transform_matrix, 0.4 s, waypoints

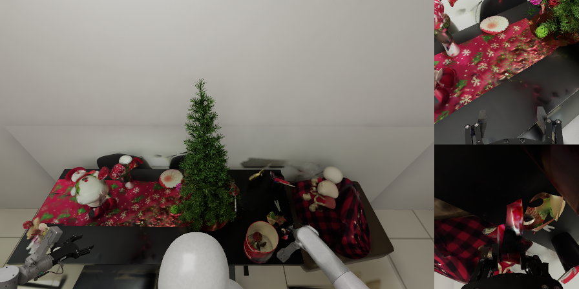R 373 -430 123, 44 -11 -89, 62 76 21, 27. L 260 524 292, 70 -42 -57, -52 -85 -1, 71. Camera -73 -36 1238, 69 0 -72, 0 -100 0
right matrix: -0.653 0.619 0.437 0.373 0.642 0.758 -0.114 -0.430 -0.402 0.206 -0.892 0.123; gripper: 0.027
left matrix: 0.484 -0.520 0.703 0.260 -0.303 -0.854 -0.423 0.524 0.821 -0.009 -0.571 0.292; gripper: 0.071

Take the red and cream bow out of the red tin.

right matrix: -0.647 0.644 0.409 0.341 0.655 0.743 -0.136 -0.424 -0.391 0.180 -0.903 0.066; gripper: 0.046
